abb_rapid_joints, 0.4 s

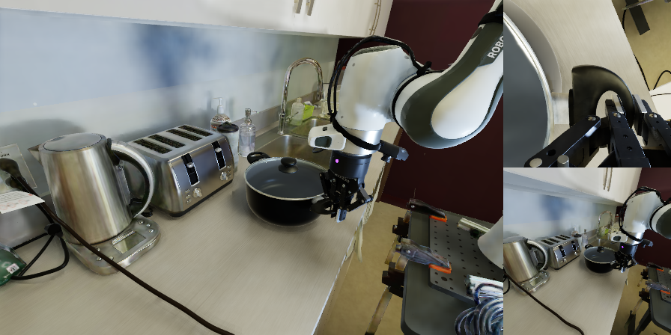R joints 7 -1 15 -159 0 160 -41, 358 141 101, 0 0 -100, -88 48 0, 13. Camera 293 627 450, 46 -76 -46, -84 -53 3
MoveAbsJ [7.0,-0.7,14.5,-159.1,0.4,159.7,-40.6], vmax, fine, tool0;
g_MoveTo 12.8;

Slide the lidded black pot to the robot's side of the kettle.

MoveAbsJ [10.5,3.4,17.3,-153.1,-3.5,157.4,-23.9], vmax, fine, tool0;
g_MoveTo 0.0;
